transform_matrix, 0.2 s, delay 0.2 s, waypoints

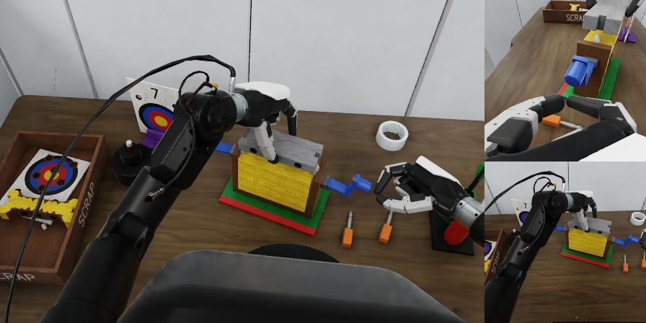R 460 -214 122, -6 92 -38, 100 6 1, 3, tips -5 132 176, -4 153 173, -14 122 115, -33 124 111, -52 128 109. L 532 -36 179, -24 -41 -88, 87 -49 -1, 57, tips 10 103 184, 8 179 179, 17 123 114, 36 124 110, 55 128 108. Camera -3 21 815, 61 2 -79, 4 -100 0
right matrix: -0.031 0.998 -0.056 0.460 0.383 0.064 0.921 -0.214 0.923 0.007 -0.384 0.122; gripper: 0.003; thumb: -0.005 0.132 0.176; index: -0.004 0.153 0.173; middle: -0.014 0.122 0.115; ring: -0.033 0.124 0.111; little: -0.052 0.128 0.109
left matrix: 0.426 0.873 -0.238 0.532 0.768 -0.488 -0.415 -0.036 -0.478 -0.006 -0.878 0.179; gripper: 0.057; thumb: 0.010 0.103 0.184; index: 0.008 0.179 0.179; middle: 0.017 0.123 0.114; ring: 0.036 0.124 0.110; little: 0.055 0.128 0.108

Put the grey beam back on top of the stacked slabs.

right matrix: -0.032 0.998 -0.053 0.460 0.383 0.061 0.922 -0.213 0.923 0.009 -0.384 0.122
left matrix: 0.442 0.868 -0.226 0.529 0.756 -0.496 -0.426 -0.036 -0.482 0.017 -0.876 0.177; gripper: 0.038; index: 0.008 0.178 0.179
